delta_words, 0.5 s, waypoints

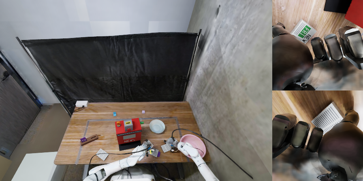R 340 1324 527, 3 100 -4, 36 -4 -93, 85, tips -8 -110 247, -8 -211 247, 13 -140 144, 30 -147 140, 45 -146 122. L 116 1260 467, -11 99 0, 34 3 94, 85, tips -52 111 240, -53 210 241, -17 145 148, 0 151 137, 18 158 128. Camera 1340, 0 71 71, 100 -1 0

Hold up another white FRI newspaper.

R away 1 tipaway 0 open 2t500500500i500500500 L left 187 up 21 near 51 tipnear 4 ccw 14 tipright 10 open 3t500500500i500500500
